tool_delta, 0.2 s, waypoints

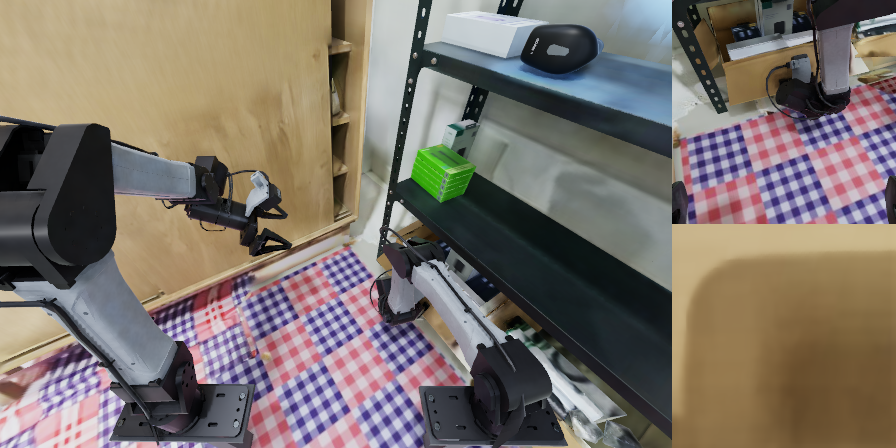R 299 844 496, 80 34 49, 51 3 -86, 60. L -124 443 432, 82 55 18, 22 -2 -97, 98. Camera 931, -1 70 71, 100 1 0

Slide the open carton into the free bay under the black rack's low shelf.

R528489514497503505501 L500500500500500500501
